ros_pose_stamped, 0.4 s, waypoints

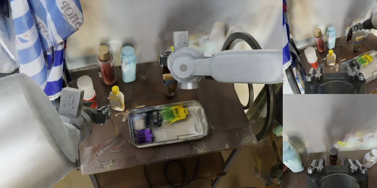R 673 10 130, 70 -2 -72, -4 -100 -1, 43. L 445 250 229, 68 -24 -69, -34 -94 0, 48. Camera -10 184 957, 55 -6 -84, -11 -99 0
right_pose: {position: {x: 0.6726, y: 0.0101, z: 0.1297}, orientation: {x: 0.926, y: -0.018, z: 0.377, w: 0.003}}
right_gripper: {position: 0.0427}
left_pose: {position: {x: 0.4447, y: 0.2496, z: 0.2287}, orientation: {x: 0.906, y: -0.158, z: 0.386, w: 0.065}}
left_gripper: {position: 0.0479}

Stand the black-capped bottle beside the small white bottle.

right_pose: {position: {x: 0.7040, y: 0.0074, z: 0.0951}, orientation: {x: 0.926, y: -0.018, z: 0.378, w: 0.006}}
right_gripper: {position: 0.0434}
left_pose: {position: {x: 0.4446, y: 0.2495, z: 0.2287}, orientation: {x: 0.906, y: -0.158, z: 0.386, w: 0.066}}
left_gripper: {position: 0.0480}
